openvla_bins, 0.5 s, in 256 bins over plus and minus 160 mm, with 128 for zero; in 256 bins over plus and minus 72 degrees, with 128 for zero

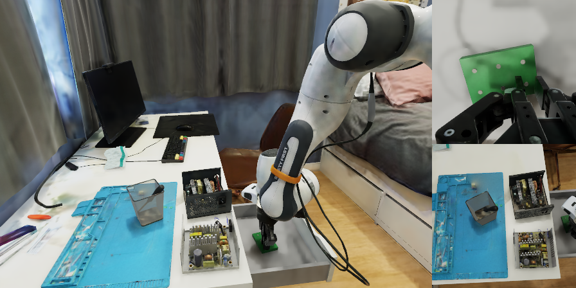R 170 340 832, 2 92 40, 8 39 -92, 15. Camera 535, -2 -92 -40

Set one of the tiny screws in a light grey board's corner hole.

129 130 129 128 128 128 46
